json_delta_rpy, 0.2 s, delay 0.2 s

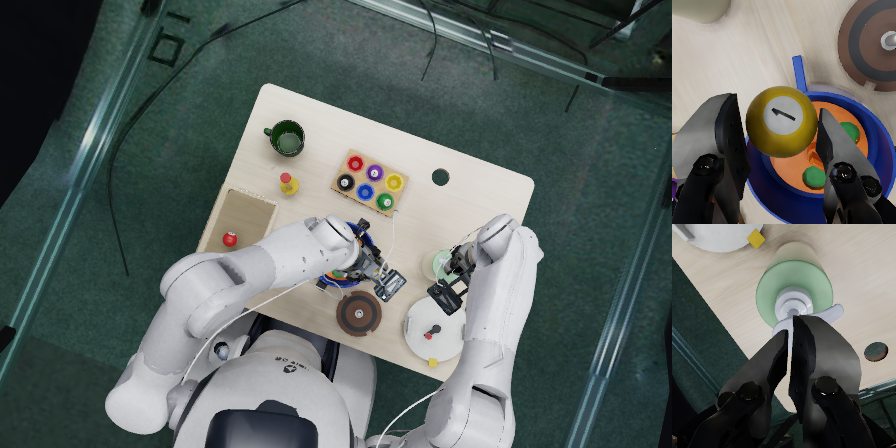R 426 -259 289, -23 12 -97, 50 87 -1, 0. L 362 -99 180, -8 -51 -86, -92 37 -14, 40. Camera 334 -13 1535, 8 3 -100, 34 -94 0

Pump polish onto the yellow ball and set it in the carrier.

{"left": {"position": {"x": -5.3, "y": 16.6, "z": -13.1}, "rotation": {"roll": 5.4, "pitch": -1.9, "yaw": -6.1}, "grip": 0.00}}
